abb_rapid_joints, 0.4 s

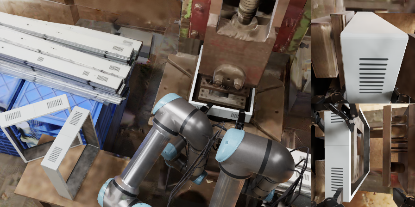R joints 81 -66 148 -248 -84 88, 528 -116 319, 97 -4 -23, 23 0 97, 87. L joints 61 -33 124 -271 -91 90, 603 15 226, 86 -50 2, -2 1 100, 72. Camera -392 69 1784, 53 11 -84, 21 -98 0
T_ROB_R: MoveAbsJ [81.4,-66.3,147.8,-248.0,-84.4,88.4], vmax, fine, tool0;
T_ROB_R: g_MoveTo 87.2;
T_ROB_L: MoveAbsJ [60.9,-33.4,123.7,-271.3,-91.3,90.4], vmax, fine, tool0;
T_ROB_L: g_MoveTo 72.3;

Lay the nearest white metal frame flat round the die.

T_ROB_R: MoveAbsJ [81.3,-66.7,148.0,-247.6,-84.4,88.3], vmax, fine, tool0;
T_ROB_R: g_MoveTo 87.5;
T_ROB_L: MoveAbsJ [60.9,-33.1,123.6,-271.4,-91.3,90.4], vmax, fine, tool0;
T_ROB_L: g_MoveTo 87.2;
